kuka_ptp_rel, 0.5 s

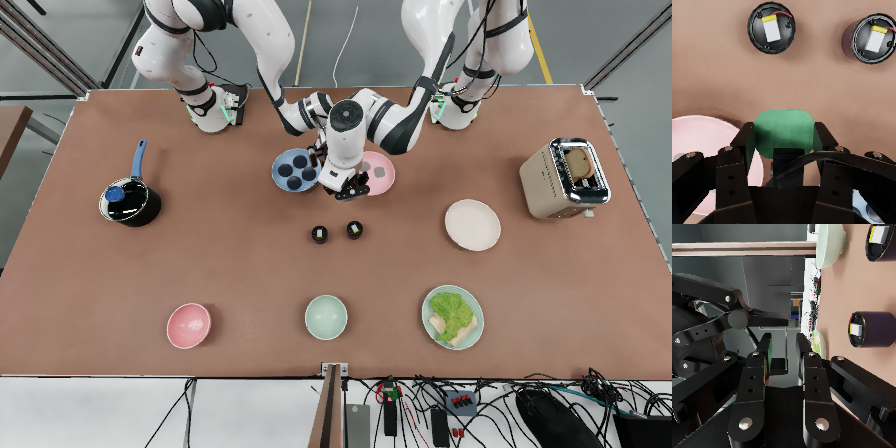R joints 71 38 0 -116 -118 102 -112, 428 37 163, 98 20 1, 1 1 -100, 27. L joints -74 29 28 -100 -15 125 -52, 442 44 169, 0 1 -100, 23 -97 -1, 49. Camera 822 24 940, -33 -1 -94, 0 100 -1

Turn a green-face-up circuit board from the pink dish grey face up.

R: PTP_REL {A1 -0.10, A2 0.06, A3 0.03, A4 0.00, A5 -0.18, A6 0.00, A7 0.38}
R: GRIP(0.2)
L: PTP_REL {A1 0.01, A2 0.12, A3 -0.02, A4 0.09, A5 0.03, A6 0.05, A7 0.04}
L: GRIP(38.2)
